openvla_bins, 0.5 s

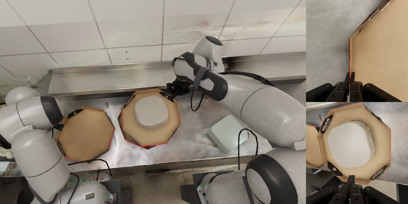R 97 -26 923, -35 56 75, 93 14 33, 1. L -611 176 1211, 5 44 90, 98 14 -13, 3. Camera 1213, -1 -42 -91

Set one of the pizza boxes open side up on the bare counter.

128 128 128 128 128 128 0 128 130 133 128 128 128 0
